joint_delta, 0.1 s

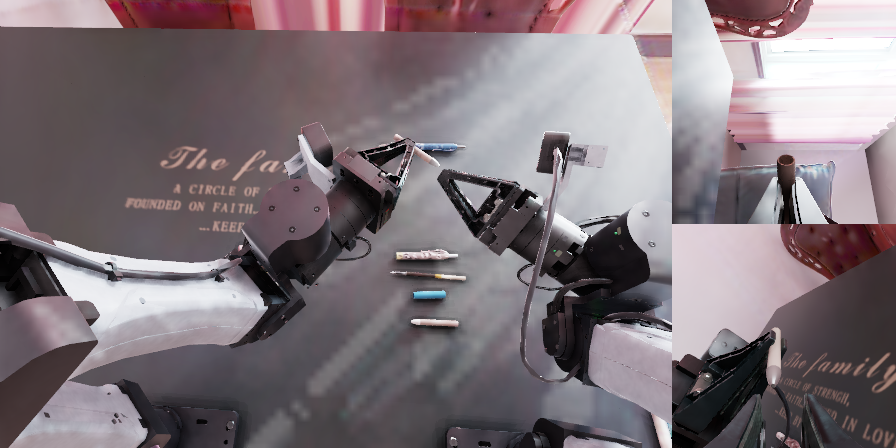R joints -6 79 12 67 -58 48, 295 -118 175, 61 79 -1, 51 -41 -75, 21. L joints -44 97 29 67 -6 -90, 330 -61 180, 79 -61 -1, 1 0 100, 7. Camera 59 -11 557, 41 6 -91, 7 -100 -3

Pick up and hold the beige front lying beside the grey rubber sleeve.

R500500500500500500501 L499501498499500501493
